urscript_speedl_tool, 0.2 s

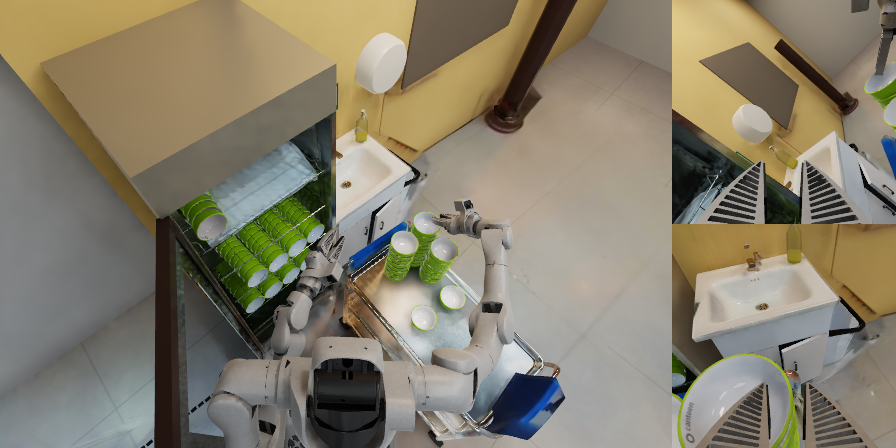R 418 1224 807, -33 71 62, 92 8 39, 34. L 8 1062 629, 40 14 90, 54 76 -36, 34. Camera 1568, 0 84 54, 100 0 0

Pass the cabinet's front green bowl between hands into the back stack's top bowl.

speedl(in_tool([0.053, 0.001, -0.093, 0.00, 0.00, 0.00]), a=5) # right
rq_move(179) # right
speedl(in_tool([0.000, 0.000, 0.000, 0.00, 0.00, 0.00]), a=5) # left
rq_move(178) # left
